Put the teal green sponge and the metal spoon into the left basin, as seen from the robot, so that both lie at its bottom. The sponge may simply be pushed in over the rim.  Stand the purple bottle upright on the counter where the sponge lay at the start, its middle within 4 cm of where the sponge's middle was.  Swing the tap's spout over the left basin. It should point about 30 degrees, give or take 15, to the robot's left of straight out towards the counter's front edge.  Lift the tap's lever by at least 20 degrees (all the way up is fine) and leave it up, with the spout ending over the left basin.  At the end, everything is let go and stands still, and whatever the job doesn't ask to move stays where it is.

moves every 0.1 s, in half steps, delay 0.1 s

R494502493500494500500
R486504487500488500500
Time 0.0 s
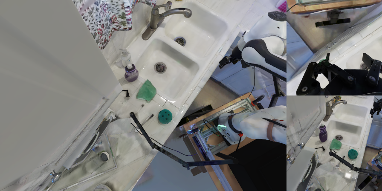C578 R630701340501599484405496469088e664597241

R468508468501472502500
R451510452501458504500
R424514426502438506500
R406516407504422507500
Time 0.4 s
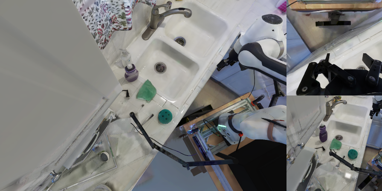C578 R624704335503599483412495454088e665597240

R388520389505408511500
R381522378506400513500
R378524373504396515494
R378526375504394515494
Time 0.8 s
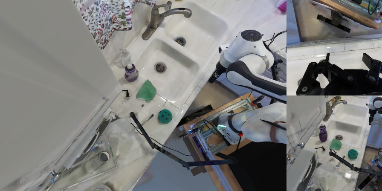C578 R607707318508599486444493418087e669598238

R379526377503394516493
R377526378502392514500
R377528378500392515500
R375528380500392513500
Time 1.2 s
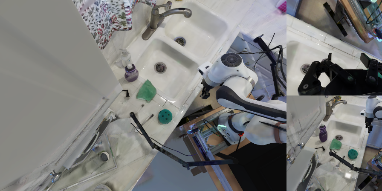C578 R589711299509599492495492400079e672598239

R372532381500392513500
R370534382499394511500
R363534382496394509495
R359532381496392509495
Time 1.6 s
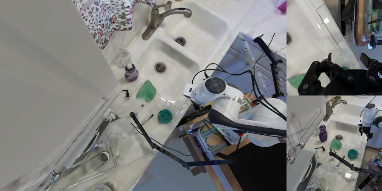C578 R572716281506600498548495413079e668597245

R357530381496394507494
R358532383496394507500
R367530395497404505500
R376528409499412504500
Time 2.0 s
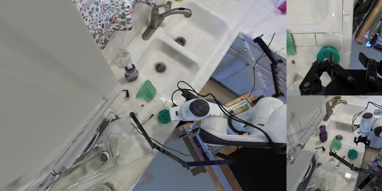C578 R554720262503600500586497449072e656595250

R394524429499426504500
R408520441499438504500
R428514459499454504500
R444508473501466504500
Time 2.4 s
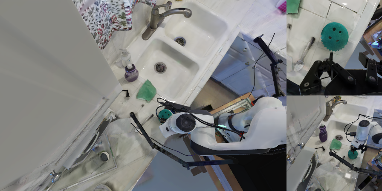C578 R542723252502600500598498479072e645596253

R460502485501478504500
R471498494501488504500
R479496498501492502500
R484496501501494502500
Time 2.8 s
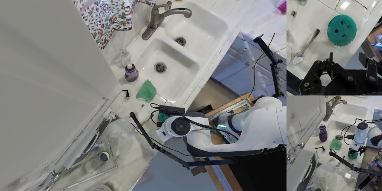C578 R540724250501600500599499486072e641597254

R484496501
R485496500
R487496500
R490498501
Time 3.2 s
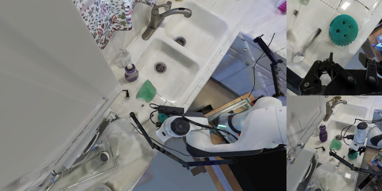C578 R538724250501600500599499488072e640597254

R496500499
hold
hold
hold
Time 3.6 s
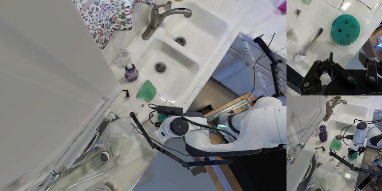C578 R537724250501600500599499489072e639597254

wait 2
R500508500
R502518501
R502548501
R502574501
R506590500
R509598502
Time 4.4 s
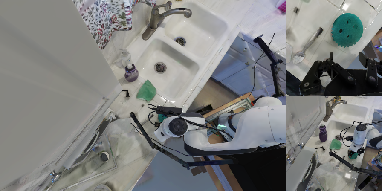C578 R537731250500600500600500491072e635598255

R510580512
R512558521
R519532551501506502500
R526514574501506502500
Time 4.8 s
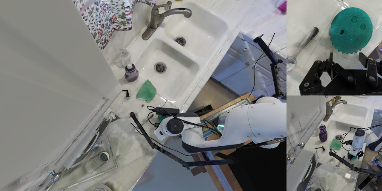C578 R538741251501600499600499491072e628600258

R538504601
R547498620
R554494628
R558490629
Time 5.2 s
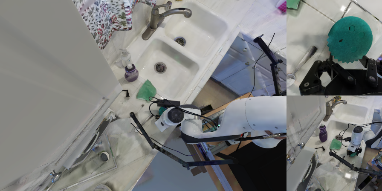C578 R541743267502600500599498490072e629600261

R562488626
R560488620
R559488616
R558488612
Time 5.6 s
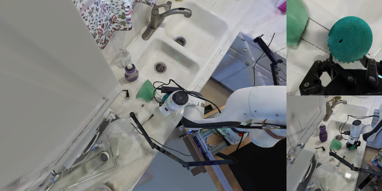C578 R548743286502600501599498490072e631599264

R551490598
R547490582
R537492556
R529492535
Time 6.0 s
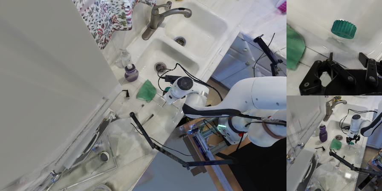C578 R554743301502600501599498490072e633599266

R519490515
R515492502
R512490497
R512490497
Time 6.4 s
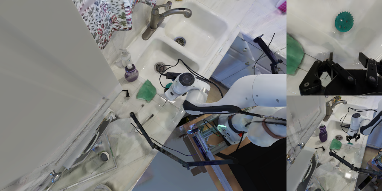C578 R555743304502600501600498490072e634599267

R512490497499504504500
R512490497499504504500
R512492497
R512494499
R508496500
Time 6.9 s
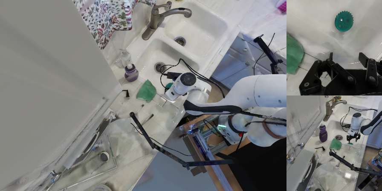C578 R556742303500600500599500489072e635599266

R504498501
hold
hold
R496504499
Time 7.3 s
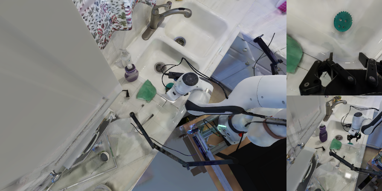C578 R557741303500600501599500489072e637598265

R496504499
R496504499
R496504499
R496504499
R496504499
R496504499
R496494499
R495484497
R490460493498502501500
R486436487
R478422475494508500500
R474414462492514500500
R458428443486524502495
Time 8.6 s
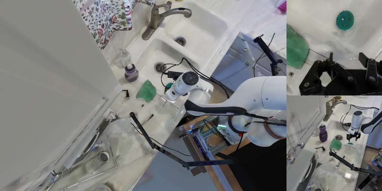C578 R553734301498600499599502486072e639597263

R446444428481532506495
R425468407473546508493
R410486393467554510500
R395498383464560511495
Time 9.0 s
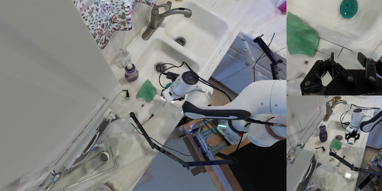C578 R543728290490599489594506468064e639597261

R384508382464564511500
R383512392466562512500
R390514403468556511500
R406512421473548508500
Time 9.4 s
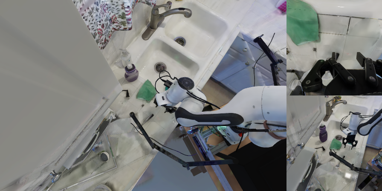C578 R527729273477595477580505441062e634599261

R421510436477540507500
R439506455485530504500
R453502468488522503500
R469500480492514502500
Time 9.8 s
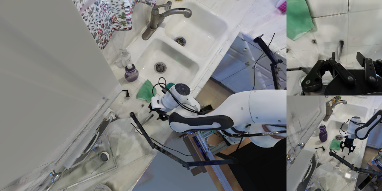C578 R519730265470591473570501428062e628600262

R477496486494508500500
R485496490496506499500
R487496491
R489496491
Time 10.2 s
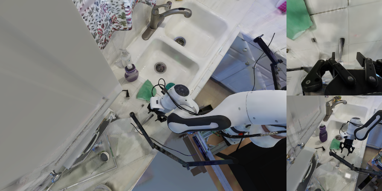C578 R518730264469591472568501426062e627601262

R489496491
R490498493
R492498494
R497500497
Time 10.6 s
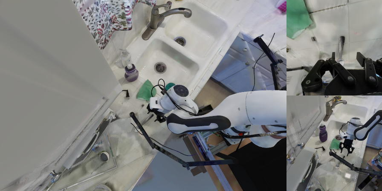C578 R516730263469591472567500425062e627601262

hold
hold
R503500503
hold
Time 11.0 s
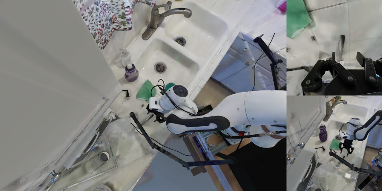C578 R516730263469591472566500425062e626601262

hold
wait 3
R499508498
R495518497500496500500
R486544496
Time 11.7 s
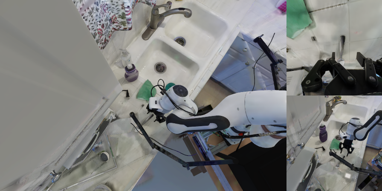C578 R516730263469591472566499425062e625602263

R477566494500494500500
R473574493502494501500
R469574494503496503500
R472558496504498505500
